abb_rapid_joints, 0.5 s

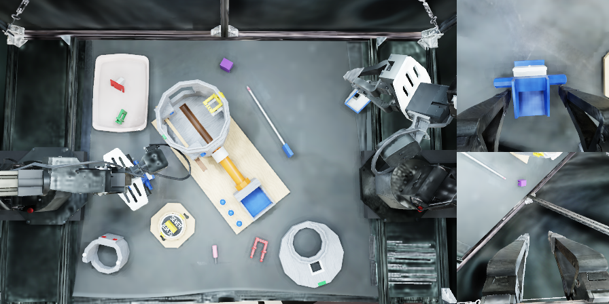R joints -37 -38 23 3 60 -103, 179 -220 350, 39 57 -72, 26 68 68, 24. L joints 3 -8 54 3 38 -30, 17 234 29, 3 -8 -100, -87 -50 1, 61. Camera 7 6 846, 10 -2 -99, 0 -100 2
T_ROB_R: MoveAbsJ [-37.4,-37.7,22.9,3.2,60.5,-102.6], vmax, fine, tool0;
T_ROB_R: g_MoveTo 24.0;
T_ROB_L: MoveAbsJ [2.7,-8.4,53.9,3.0,38.5,-30.0], vmax, fine, tool0;
T_ROB_L: g_MoveTo 60.8;

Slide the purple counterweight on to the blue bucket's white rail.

T_ROB_R: g_MoveTo 25.2;
T_ROB_L: MoveAbsJ [2.6,-8.1,54.5,3.3,38.5,-30.9], vmax, fine, tool0;
T_ROB_L: g_MoveTo 61.8;
